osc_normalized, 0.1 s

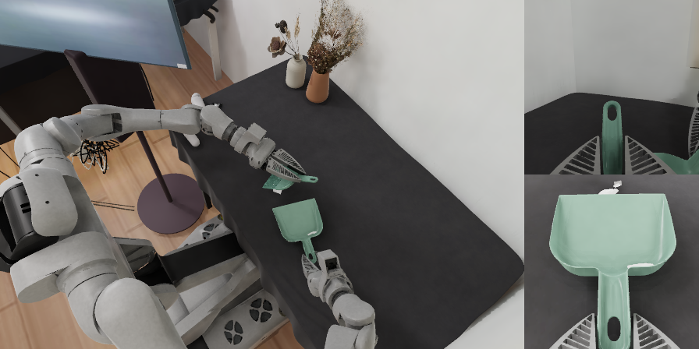R 479 -222 39, 22 68 -70, 95 -32 -1, 30. L 573 -18 157, 41 -90 -18, -91 -41 0, 19. Camera 150 -450 1113, 29 44 -85, 83 -55 0

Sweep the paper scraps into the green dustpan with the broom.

[-0.033, 0.029, -0.018, -0.120, 0.037, 0.002, 1.00, 0.012, -0.070, 0.001, 0.016, 0.009, 0.148, 1.00]
